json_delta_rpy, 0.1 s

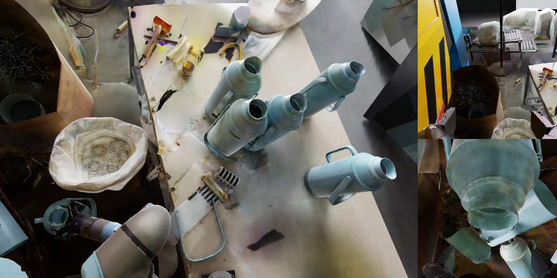R 331 311 431, 26 78 -58, -95 31 0, 87. L 265 240 1274, 81 20 -55, 17 -98 -10, 87. Camera 296 1 1579, 30 -29 -91, -8 -96 27

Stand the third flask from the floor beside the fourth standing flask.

{"right": {"position": {"x": 0.3, "y": 1.1, "z": -2.8}, "grip": 1.00}}
